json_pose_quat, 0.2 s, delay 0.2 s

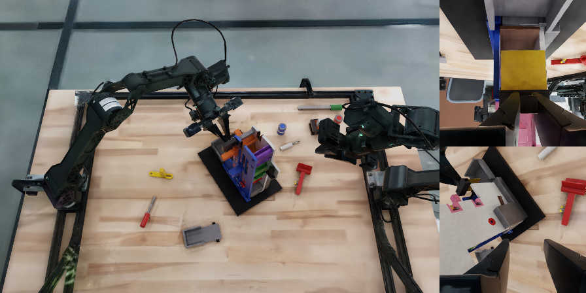R 60 -243 219, 14 57 -81, -16 -79 -59, 28. L 158 1 106, -70 -50 -51, 57 -82 0, 11. Camera -310 11 1041, 43 1 -90, 0 -100 -1
{"right": {"position": [0.060, -0.243, 0.219], "rotation": [0.305, -0.946, 0.098, -0.043], "gripper": 0.028}, "left": {"position": [0.158, 0.001, 0.106], "rotation": [0.151, 0.828, 0.261, -0.472], "gripper": 0.011}}

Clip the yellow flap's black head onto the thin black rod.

{"right": {"rotation": [0.305, -0.946, 0.098, -0.042]}, "left": {"position": [0.152, 0.001, 0.107], "rotation": [0.150, 0.827, 0.264, -0.473], "gripper": 0.000}}
